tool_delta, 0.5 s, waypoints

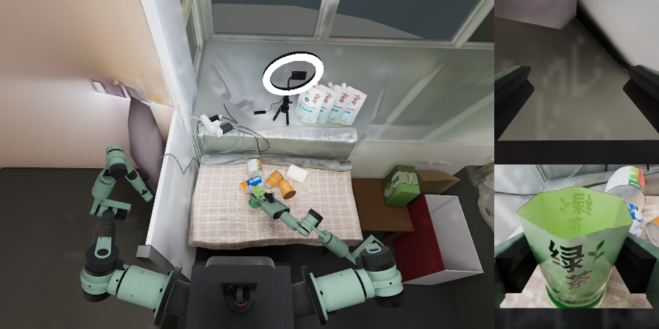R 63 1248 577, -53 47 71, 85 32 42, 58. L -450 1133 527, 0 100 -1, 69 -1 -73, 75. Camera 1368, 1 86 51, 100 -1 0

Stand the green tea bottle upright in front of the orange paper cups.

R484551486492524465496 L500500500500500500500
